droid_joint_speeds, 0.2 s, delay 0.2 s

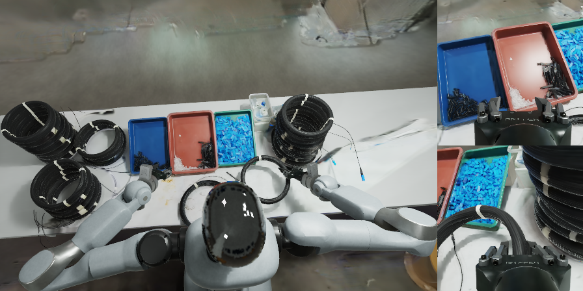R joints -2 -4 -78 116 84 -5 0, 399 -329 121, 64 36 -68, 29 -93 -21, 33. L joints 146 -13 -89 -140 -95 31 -31, 405 269 244, 68 -18 -71, -26 -96 -1, 65. Camera -117 31 1371, 48 -2 -88, -8 -100 -2

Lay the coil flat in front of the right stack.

[-0.86, -0.09, 0.61, -0.24, 0.01, 0.30, -0.30, 1.00, 0.00, 0.00, 0.00, 0.00, 0.00, 0.00, 0.00, 0.35]
